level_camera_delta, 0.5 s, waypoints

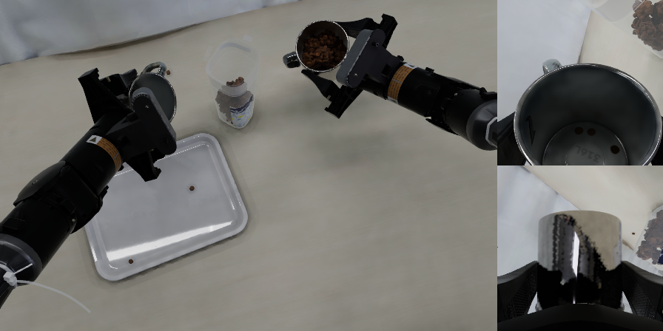R 122 621 426, -66 39 64, -51 38 -77, 79. L -148 593 319, 21 55 81, 40 71 -58, 79. Camera 773, 0 94 35, 100 0 0

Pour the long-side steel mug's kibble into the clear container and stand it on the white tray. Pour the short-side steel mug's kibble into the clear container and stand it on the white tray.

R440423527531494488476 L481536470492495460476
